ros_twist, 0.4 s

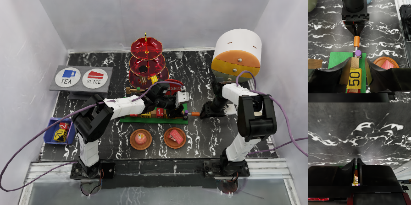R 262 -237 20, -6 9 -99, -100 4 6, 6. L 255 -120 94, -1 -88 -47, -100 1 0, 35. Camera -189 3 940, 51 1 -86, -1 -100 -2

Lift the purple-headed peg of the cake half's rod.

right_twist: {linear: {x: 0.000, y: 0.000, z: 0.000}, angular: {x: 0.00, y: 0.00, z: 0.00}}
right_gripper: {position: 0.004}
left_twist: {linear: {x: -0.005, y: -0.020, z: -0.012}, angular: {x: 0.00, y: 0.00, z: -0.03}}
left_gripper: {position: 0.034}
